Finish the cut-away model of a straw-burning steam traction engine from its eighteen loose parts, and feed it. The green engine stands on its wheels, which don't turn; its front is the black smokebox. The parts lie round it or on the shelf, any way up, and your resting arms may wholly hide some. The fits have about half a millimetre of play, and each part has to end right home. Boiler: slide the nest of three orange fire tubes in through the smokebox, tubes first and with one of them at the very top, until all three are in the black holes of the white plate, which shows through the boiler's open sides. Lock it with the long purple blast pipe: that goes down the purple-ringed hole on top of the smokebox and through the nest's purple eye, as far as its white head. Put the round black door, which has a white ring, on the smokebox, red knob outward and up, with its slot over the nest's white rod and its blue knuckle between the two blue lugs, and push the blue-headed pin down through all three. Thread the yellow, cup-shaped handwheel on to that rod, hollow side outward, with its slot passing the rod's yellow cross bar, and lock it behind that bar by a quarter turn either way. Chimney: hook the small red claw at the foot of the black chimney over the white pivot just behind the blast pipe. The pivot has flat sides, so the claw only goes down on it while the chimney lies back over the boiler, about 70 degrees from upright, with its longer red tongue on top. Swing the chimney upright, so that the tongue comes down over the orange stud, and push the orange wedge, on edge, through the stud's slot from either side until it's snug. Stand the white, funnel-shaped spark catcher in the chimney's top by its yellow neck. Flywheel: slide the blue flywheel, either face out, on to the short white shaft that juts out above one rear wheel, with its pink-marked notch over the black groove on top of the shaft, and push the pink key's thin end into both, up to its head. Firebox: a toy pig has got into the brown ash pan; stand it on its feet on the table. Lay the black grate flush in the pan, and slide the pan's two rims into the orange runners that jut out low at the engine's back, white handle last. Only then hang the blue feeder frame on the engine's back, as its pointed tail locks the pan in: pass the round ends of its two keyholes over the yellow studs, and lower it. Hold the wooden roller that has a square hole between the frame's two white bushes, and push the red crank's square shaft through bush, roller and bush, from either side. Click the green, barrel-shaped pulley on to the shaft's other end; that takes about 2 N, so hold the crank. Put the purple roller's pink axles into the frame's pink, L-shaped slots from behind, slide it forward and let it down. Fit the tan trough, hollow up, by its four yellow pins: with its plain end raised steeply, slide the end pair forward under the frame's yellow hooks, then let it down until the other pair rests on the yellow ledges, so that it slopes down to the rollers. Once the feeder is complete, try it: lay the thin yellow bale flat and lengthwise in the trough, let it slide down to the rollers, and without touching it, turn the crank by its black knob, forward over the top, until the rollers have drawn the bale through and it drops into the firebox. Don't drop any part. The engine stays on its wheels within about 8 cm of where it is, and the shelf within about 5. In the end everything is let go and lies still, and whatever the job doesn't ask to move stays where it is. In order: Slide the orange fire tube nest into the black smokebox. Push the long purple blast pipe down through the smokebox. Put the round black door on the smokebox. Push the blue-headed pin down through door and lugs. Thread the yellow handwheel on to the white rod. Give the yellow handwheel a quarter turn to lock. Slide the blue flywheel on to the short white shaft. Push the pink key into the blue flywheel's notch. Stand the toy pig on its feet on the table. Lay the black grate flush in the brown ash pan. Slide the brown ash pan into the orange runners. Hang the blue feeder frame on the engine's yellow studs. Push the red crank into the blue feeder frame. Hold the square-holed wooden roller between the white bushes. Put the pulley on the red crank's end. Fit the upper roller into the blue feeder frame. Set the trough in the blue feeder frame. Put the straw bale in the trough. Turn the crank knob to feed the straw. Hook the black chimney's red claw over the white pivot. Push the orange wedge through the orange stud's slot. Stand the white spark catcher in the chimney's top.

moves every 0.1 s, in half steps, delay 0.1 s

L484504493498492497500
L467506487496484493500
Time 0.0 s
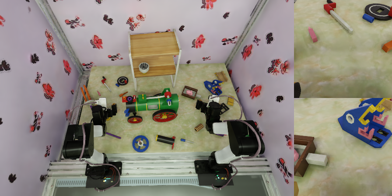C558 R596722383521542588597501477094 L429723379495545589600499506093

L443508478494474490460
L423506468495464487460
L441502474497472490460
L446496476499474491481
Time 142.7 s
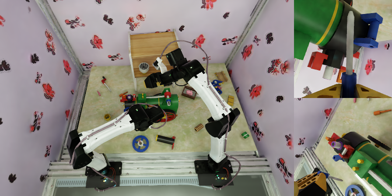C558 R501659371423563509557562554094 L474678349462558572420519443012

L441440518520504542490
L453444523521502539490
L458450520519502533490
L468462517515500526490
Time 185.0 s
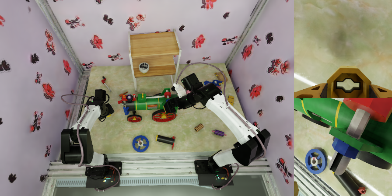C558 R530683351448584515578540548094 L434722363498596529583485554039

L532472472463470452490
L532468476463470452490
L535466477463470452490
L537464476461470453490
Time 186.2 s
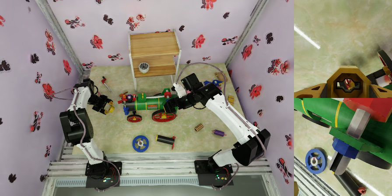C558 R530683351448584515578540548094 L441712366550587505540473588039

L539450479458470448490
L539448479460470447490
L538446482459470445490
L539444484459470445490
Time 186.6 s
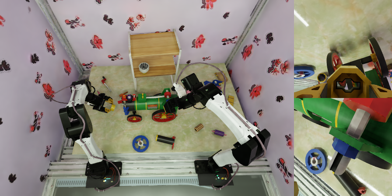C558 R530683351448584515578540548094 L443709366566575502523477595039

L539442487459470445490
L540442493459468445490
L539442500460466444490
L540450497465474456490
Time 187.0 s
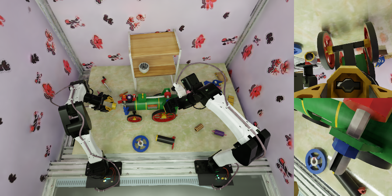C558 R530683351448584515578540548094 L446706367579561504507484599039

L537458492469482467490
L538466485471488475490
L537472480472492480490
L540476477471494482490
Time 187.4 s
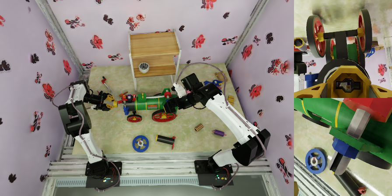C558 R530683351448584515578540548094 L448704369584555507500488599039

L539478475472496484490
L532478476475496485490
L526476480480496486490
L523476480480496486490
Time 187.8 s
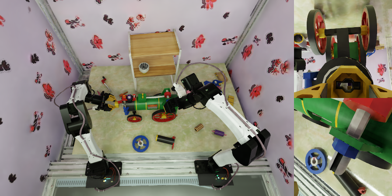C558 R530683351448584515578540548094 L450704368584554505500492600039

L523476480481496488490
L523476480481496488490
L518478480484498489490
L514480480485498490490
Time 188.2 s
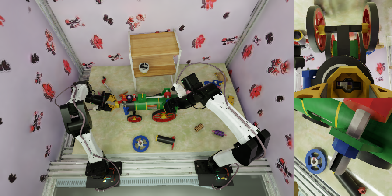C558 R530683351448584515578540548094 L452703368586551504498495600039

L509484483487498494490
L506488487491500496490
L504492491
L501494495
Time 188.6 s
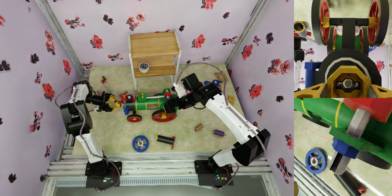C558 R530683351448584515578540548094 L453701366587548502497501600039

hold
hold
hold
hold
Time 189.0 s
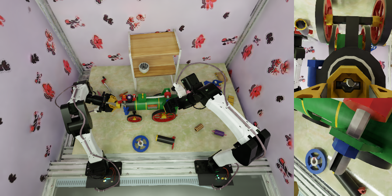C558 R530683351448584515578540548094 L453701365588548501498502600039

hold
hold
hold
hold
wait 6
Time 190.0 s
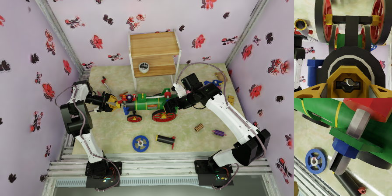C558 R530683351448584515578540548094 L453701366588548501498501600039

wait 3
L501502502
L505502504503500501490
L506500506
L509500507
L507502508
L502502508
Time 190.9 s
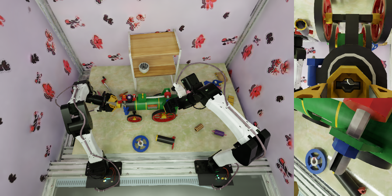C558 R530683351448584515578540548094 L454700365587549501499500600039

L501504509
L500504507
L500504507
L500502507
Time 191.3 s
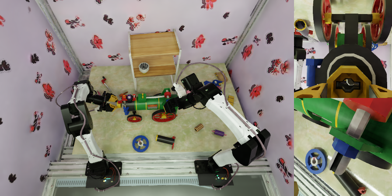C558 R530683351448584515578540548094 L454701366587549501499500600039

L500502504
hold
hold
hold
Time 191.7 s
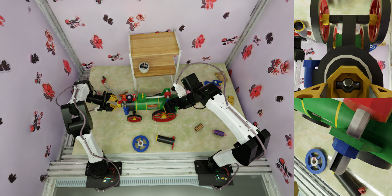C558 R530683351448584515578540548094 L454701367587549502498499600039

hold
L500500500501498497490
L500502500
hold
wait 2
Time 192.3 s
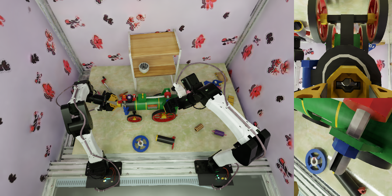C558 R530683351448584515578540548094 L454701367587549503498498600039

hold
L502500499
L502500499
L504500500
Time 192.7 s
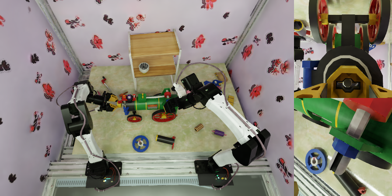C558 R530683351448584515578540548094 L454701367588548503497499600039

hold
hold
L504500500
L504500500
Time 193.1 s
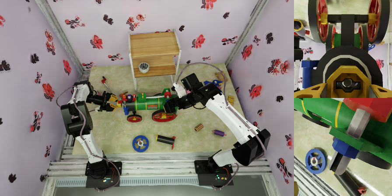C558 R530683351448584515578540548094 L455701367588548504497499600039

L504500500
L504500500
hold
hold
